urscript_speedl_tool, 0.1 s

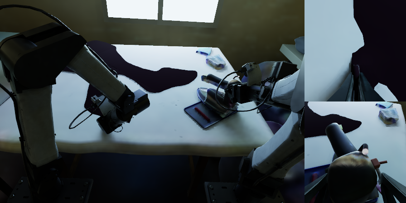R 335 409 574, -24 46 86, 96 -3 29, 71. L -168 527 490, -48 75 45, 66 -3 75, 9. Camera 542, 2 64 77, 100 -2 0

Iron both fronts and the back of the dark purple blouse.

speedl(in_tool([-0.015, -0.017, 0.048, 0.02, 0.00, -0.01]), a=5) # right
rq_move(69) # right
speedl(in_tool([0.043, -0.004, -0.029, -0.05, 0.01, 0.06]), a=5) # left
rq_move(255) # left
